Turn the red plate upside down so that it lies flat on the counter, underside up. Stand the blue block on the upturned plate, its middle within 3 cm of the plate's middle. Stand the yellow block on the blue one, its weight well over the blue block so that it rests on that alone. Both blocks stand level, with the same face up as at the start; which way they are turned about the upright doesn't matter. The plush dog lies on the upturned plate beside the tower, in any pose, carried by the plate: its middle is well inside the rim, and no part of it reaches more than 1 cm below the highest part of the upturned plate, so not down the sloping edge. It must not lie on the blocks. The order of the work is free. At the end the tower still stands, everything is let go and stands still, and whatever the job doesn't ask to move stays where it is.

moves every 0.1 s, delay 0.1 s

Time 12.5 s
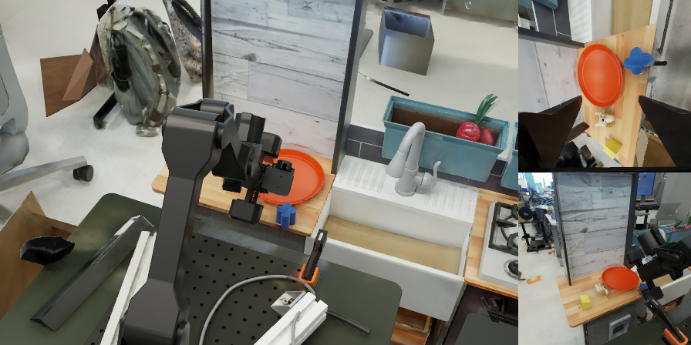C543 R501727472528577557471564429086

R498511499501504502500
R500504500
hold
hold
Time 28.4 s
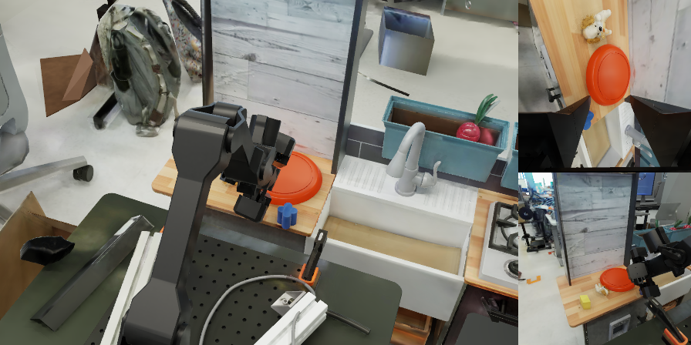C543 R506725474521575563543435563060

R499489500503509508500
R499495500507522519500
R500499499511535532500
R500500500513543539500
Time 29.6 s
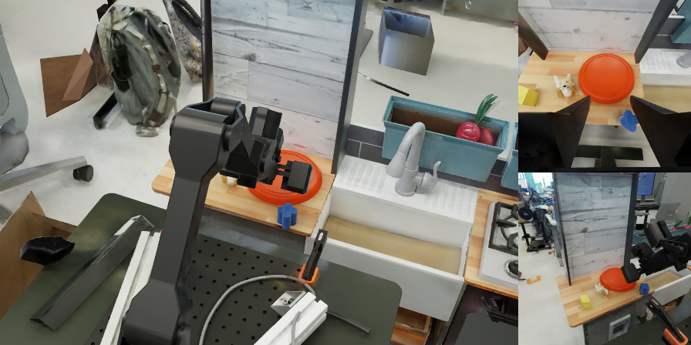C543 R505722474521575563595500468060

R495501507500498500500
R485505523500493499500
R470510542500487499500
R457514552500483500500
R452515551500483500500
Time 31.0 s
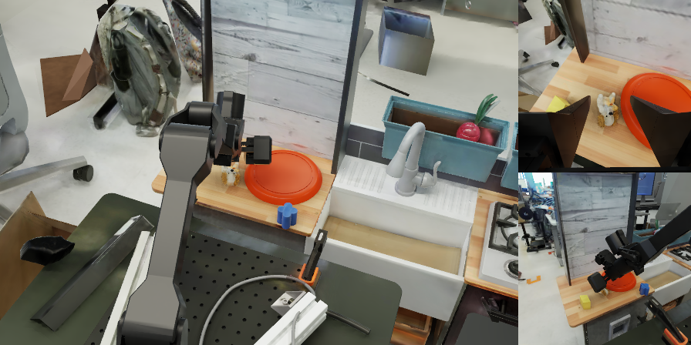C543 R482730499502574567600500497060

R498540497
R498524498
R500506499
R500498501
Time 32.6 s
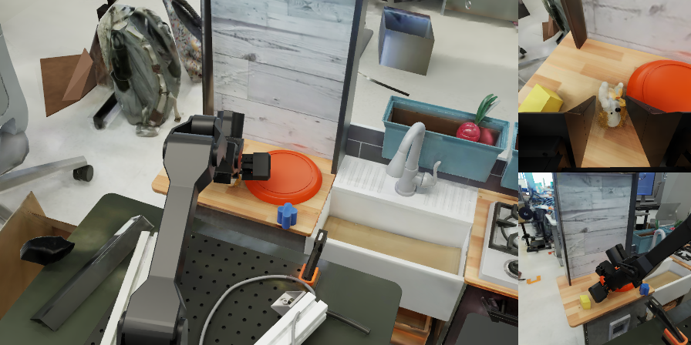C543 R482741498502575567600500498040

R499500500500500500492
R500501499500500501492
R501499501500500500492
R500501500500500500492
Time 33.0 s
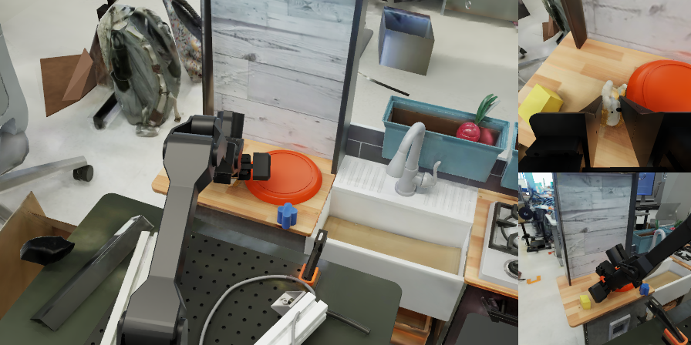C543 R482741498502575567600500498023

R500500500500500500495
R500500500500500500492
R500500500500500500492
R500500500500500500495
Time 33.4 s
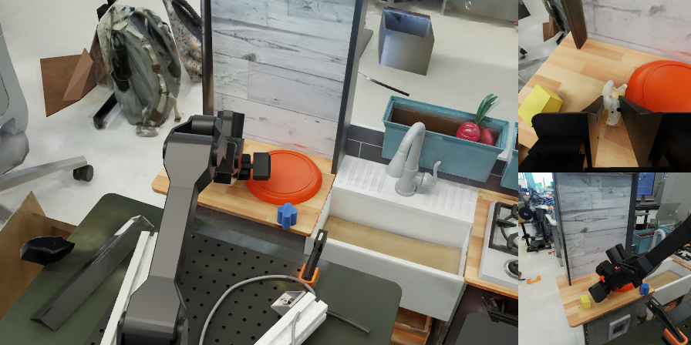C543 R482741498502574567600500498020

R500500500500500500492
R500500500500500500495
R500500500500500500495
R500493500500500500506
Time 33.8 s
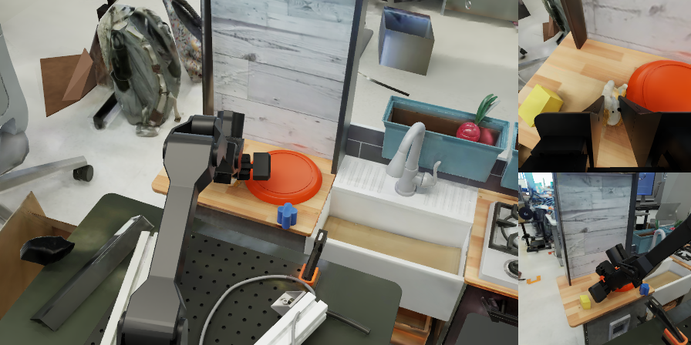C543 R482741498502574567600500498018

R500486499
R500476500
R500470500
R500480499
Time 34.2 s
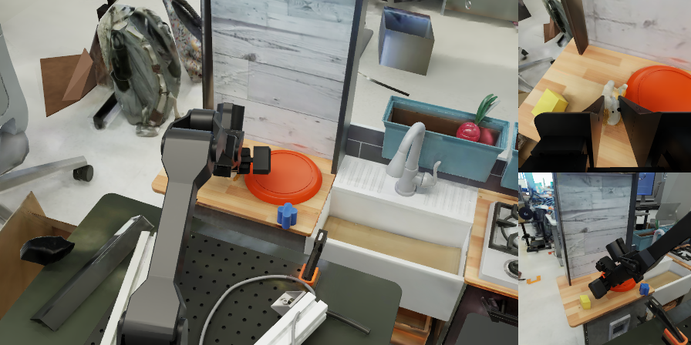C543 R482735498502575567600500498018

R500493499
hold
hold
hold
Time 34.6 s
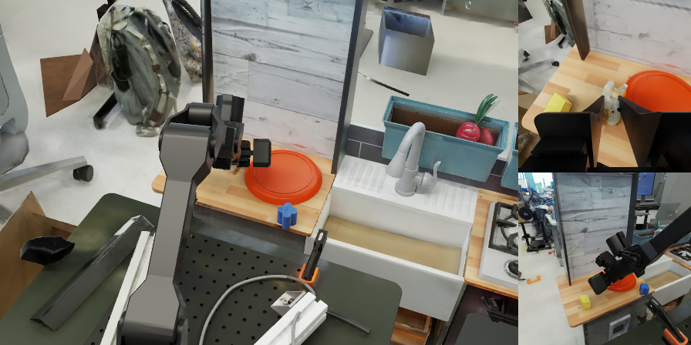C543 R482731498502574567600500498018

hold
R513502504500504500500
R539505511500512500500
R562507514500518500500
R556505510500517500500
R527502504500508500500
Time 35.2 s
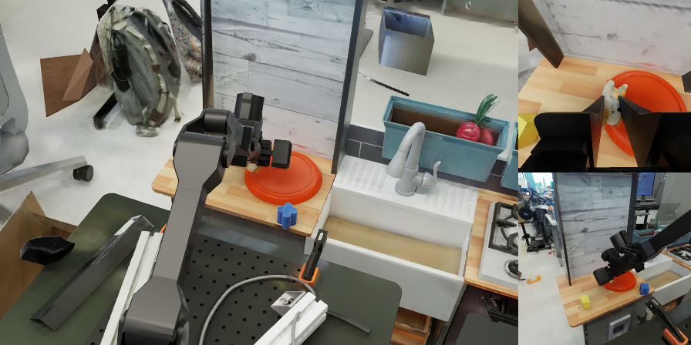C543 R498733502513575565598500481018

R504499502
R498499501
hold
hold
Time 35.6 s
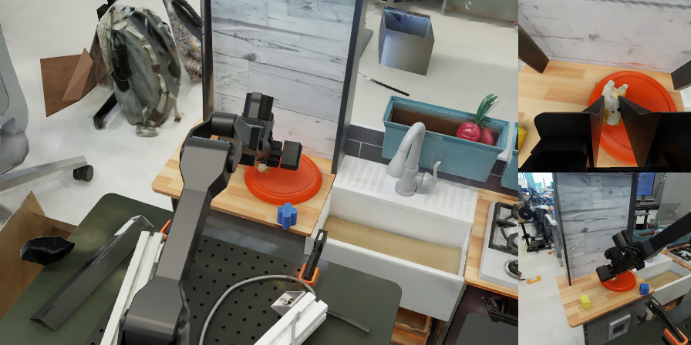C543 R501734503516575564597500477018

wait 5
R500501500
R499503501
R499503500
R499504500
R500504500
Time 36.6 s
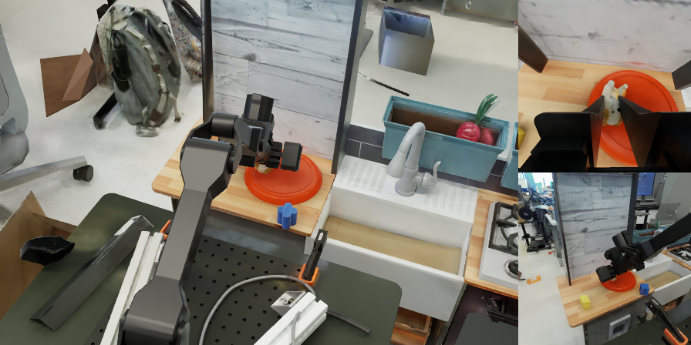C543 R501735503516575565597500477018

R501503500
R500503500
R499504500
R500503500
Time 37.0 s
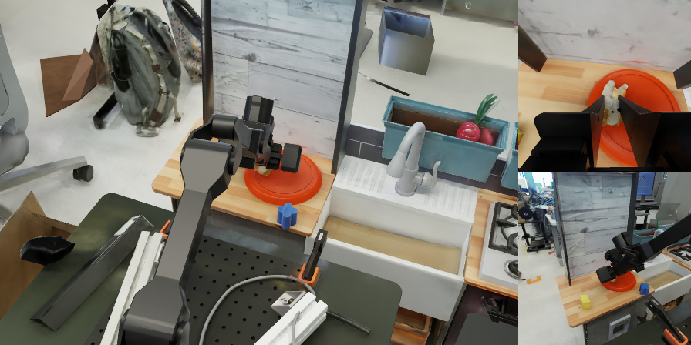C543 R501736503516575565597500477018

R500503500
R500504500
R500502501
R500502500
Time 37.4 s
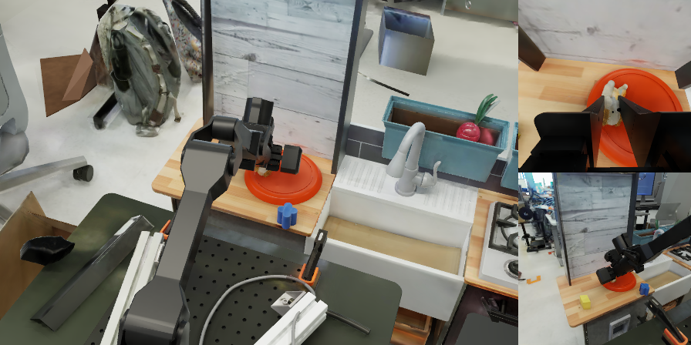C543 R501737503516574565597500477018

hold
hold
hold
R500501499500500500540
R499501500500500500540
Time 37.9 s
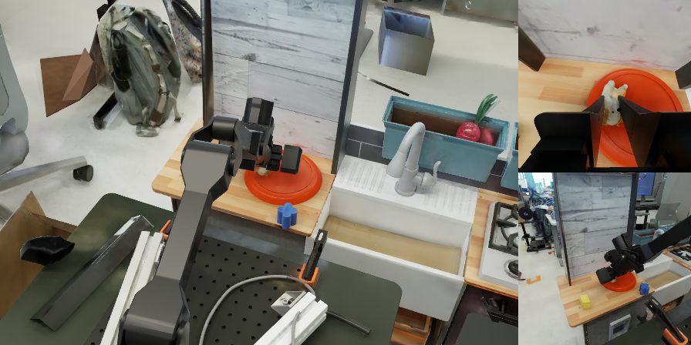C543 R501737503516574565597500477024

R500501499500500500534
R500501499500500500513
R500500500
hold
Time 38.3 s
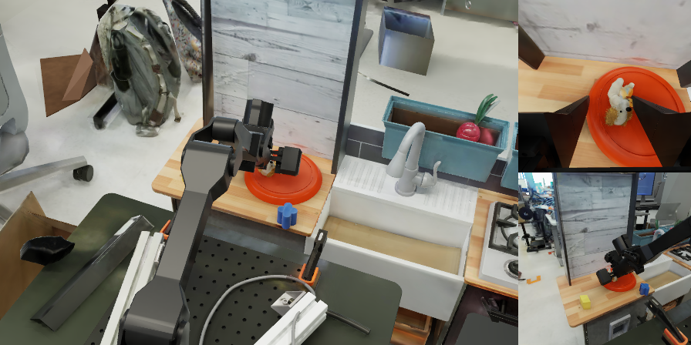C543 R501738502515575565597500477063

R500498501
R499495500
R500491499
R501483500
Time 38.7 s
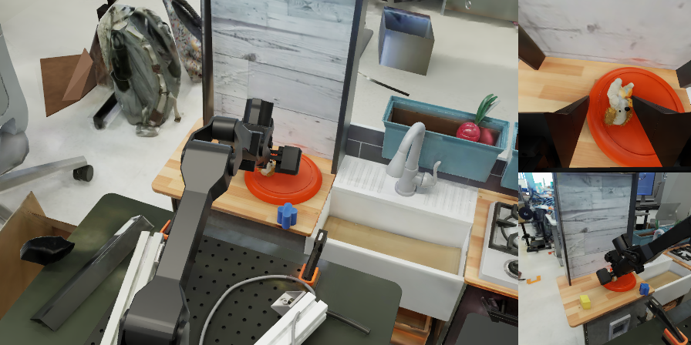C543 R501737503515575565597500477063

R500479500
R501477500
R500477500
R501486499
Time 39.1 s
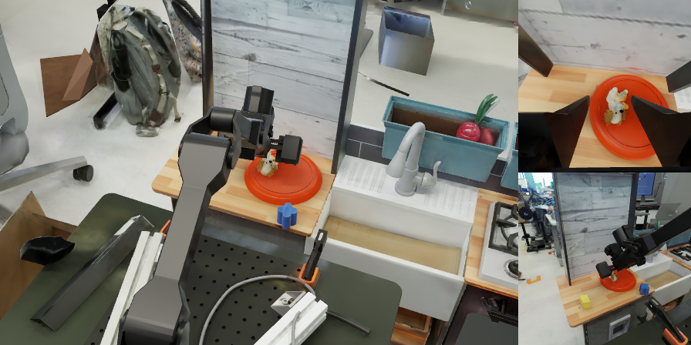C543 R501729503515575565597500477063

R500496499
hold
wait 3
R501501497
R505502491499503501500
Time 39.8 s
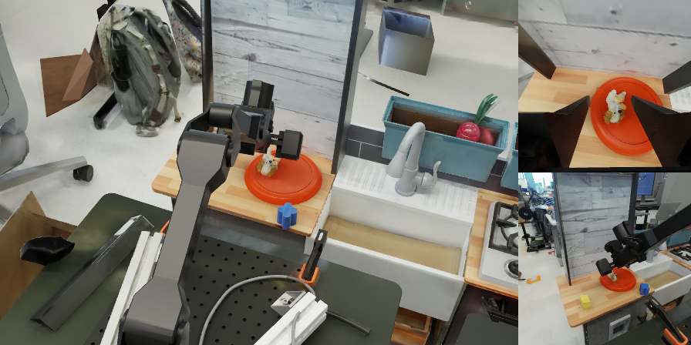C543 R501726503515575565597500477063

R510503481498506501500
R515504472498509501500
R518505464498510501500
R518505458497511501500
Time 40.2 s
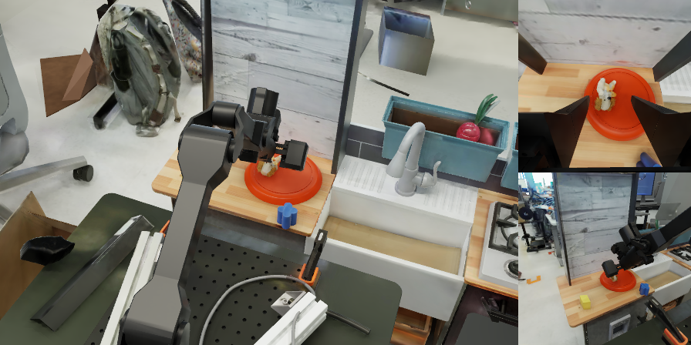C543 R505728494520576561595500469063

R516505453497512502500
R514505452497512502500
R511503454498510501500
R508503459498509501500
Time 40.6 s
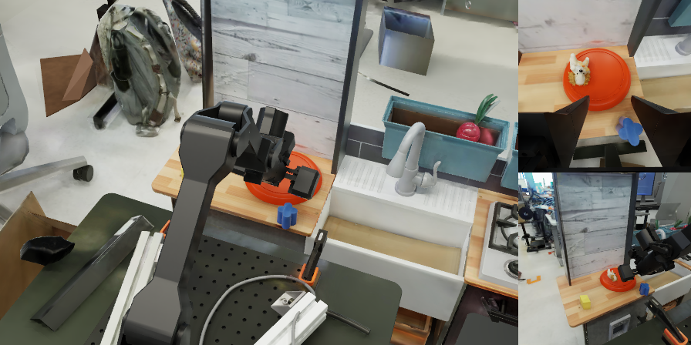C543 R511729476528579554589501454063

R506501468499507500500
R503500481499504500500
R501499492
hold
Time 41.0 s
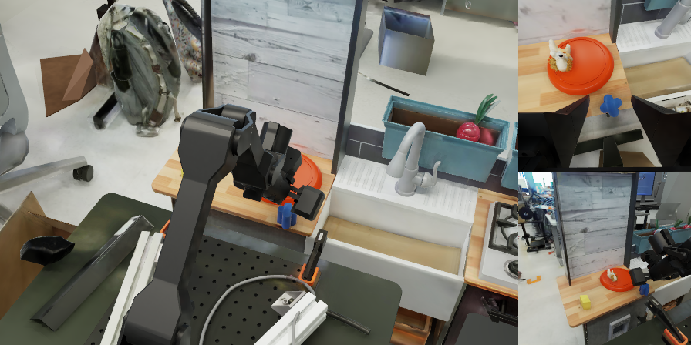C543 R514730465532580551585500447063

hold
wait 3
R501513501
R502537500
R501544499
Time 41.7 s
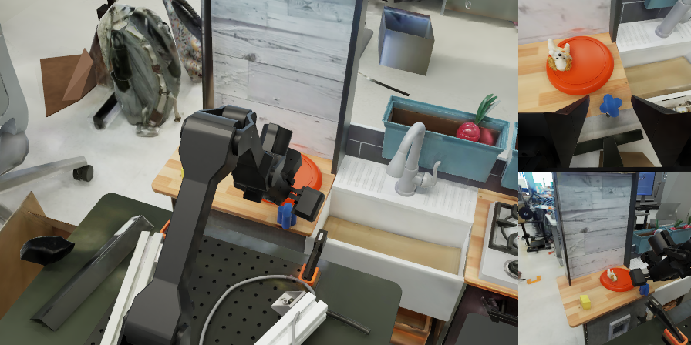C543 R514733465532580551585500447063

R501525499
R501505501
hold
hold
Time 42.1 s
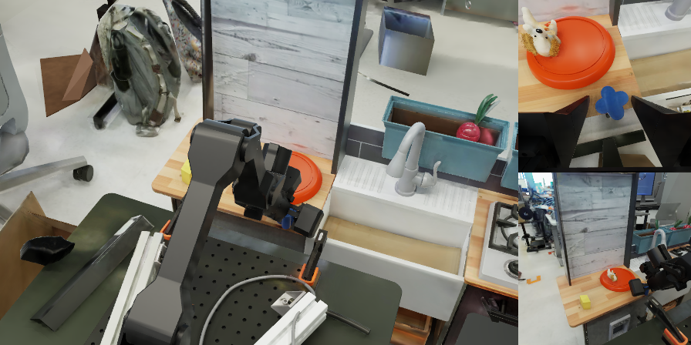C543 R514742464532580550585500447063

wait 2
R500499501500501500495
R500500500500501500495
R499500500500500500492
R499500500500500500492
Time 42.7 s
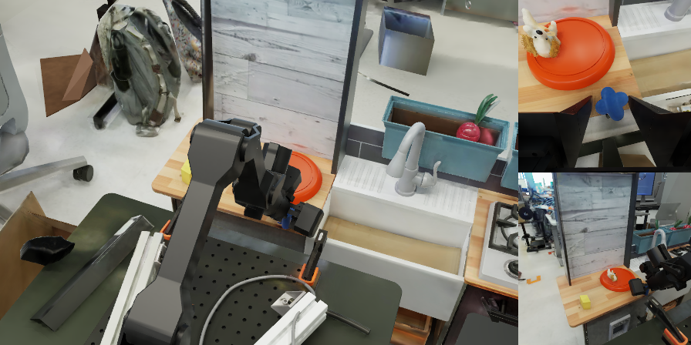C543 R514742464532580550584500446055

R500500500500500500492
R500500501500500500492
R501500500500500500492
R500500500500500500492
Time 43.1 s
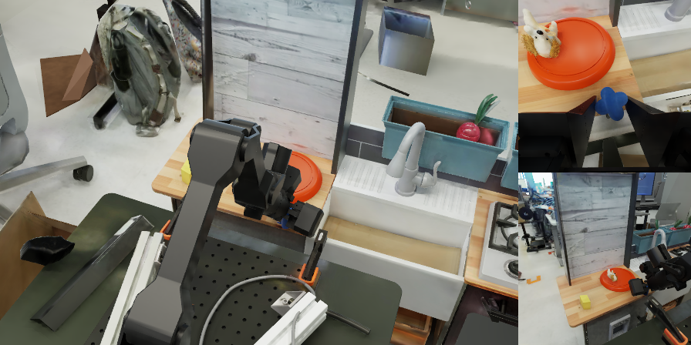C543 R514742464532580550584500446040

R499501499500500500492
R500500500500500500495
R500500499500500500495
R500493500500500500506
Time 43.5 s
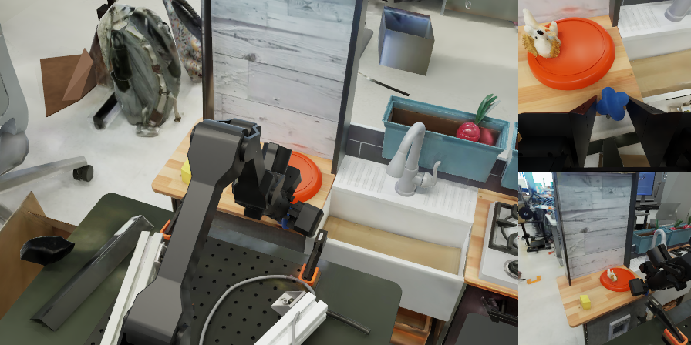C543 R514742464532580550584500446039

R500486500
R500476500
R500470500
R500481500
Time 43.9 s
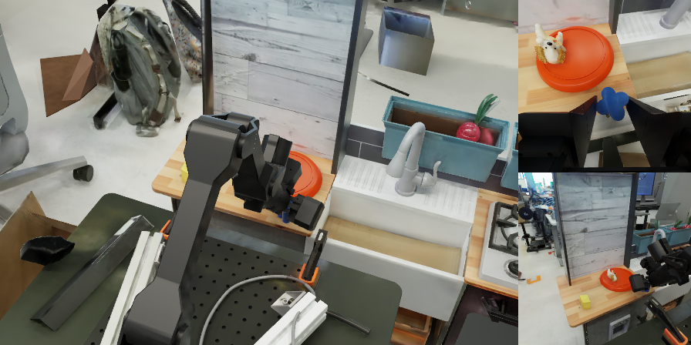C543 R514735464532580550584500446039

R500494500
hold
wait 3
R500500502
R501500508500498500500
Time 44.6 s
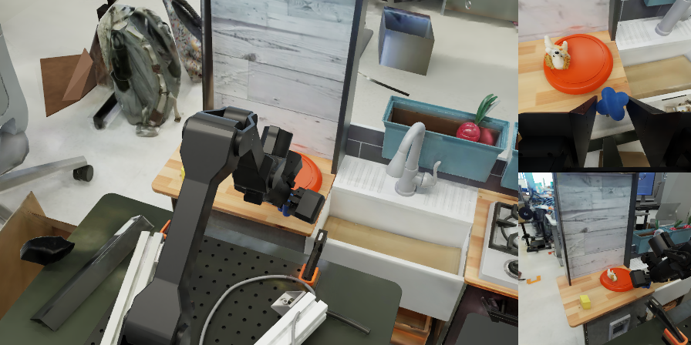C543 R514732464532580550584500446039

R503501517500496500500
R505501525500494500500
R505502530500492500500
R505502533500491500500
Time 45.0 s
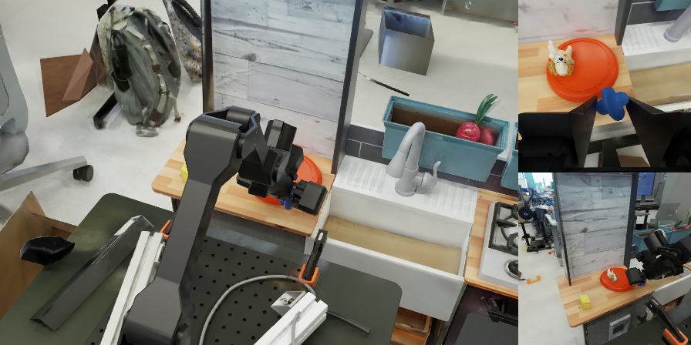C543 R515733472529580552587500452039

R505501535500491499500
R505500535500491499500
R504500533500490500500
R503500530500490500500
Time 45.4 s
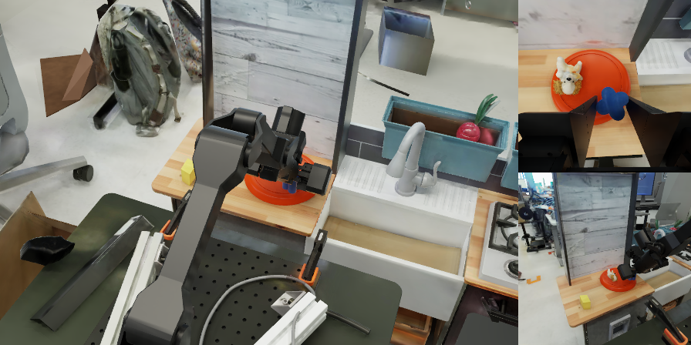C543 R517734485522581555593500463039

R502499527501490499500
R502500522501492499500
R501499517501493500500
R500499513501495500500
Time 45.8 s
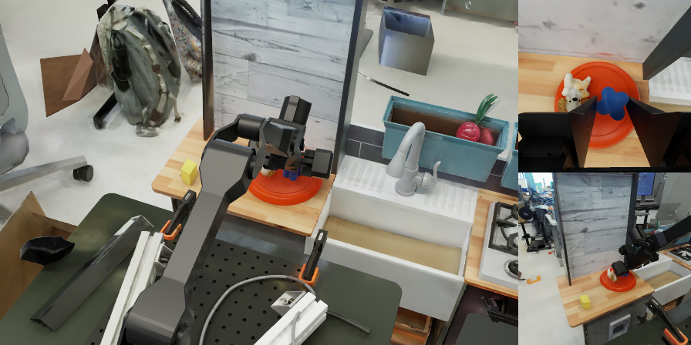C543 R517734495515580558597500475039

R501499507
R500500503
hold
hold
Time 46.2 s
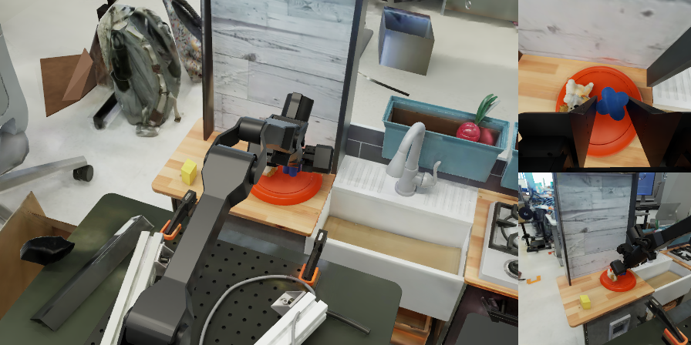C543 R517735498513580559598500478039

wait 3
R500501500
R500503500
R500503500
R500505500
R500504500
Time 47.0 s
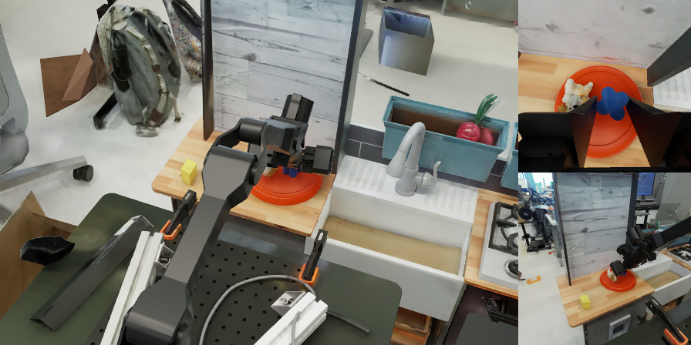C543 R518735498513580559598500478039

R500502500
R500502500
R500504501
R500504500
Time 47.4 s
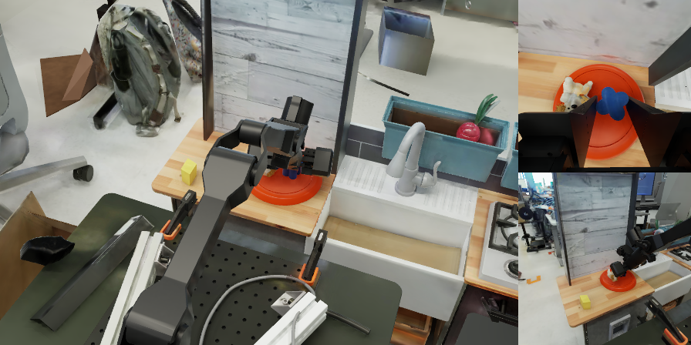C543 R517737498513580559598500478039

R500503500
R500503500
R500503500
R500503500
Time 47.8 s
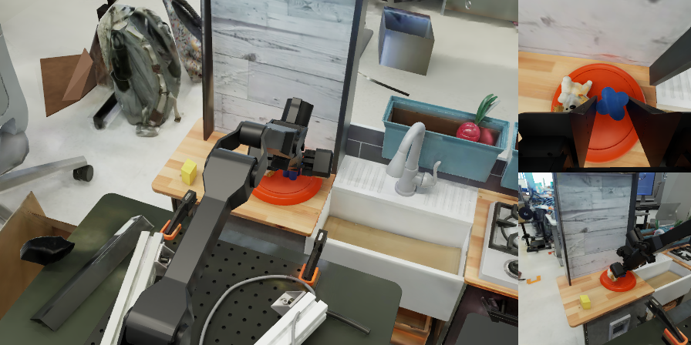C543 R518738498513580559598500478039

hold
R500500500
R500500500
hold
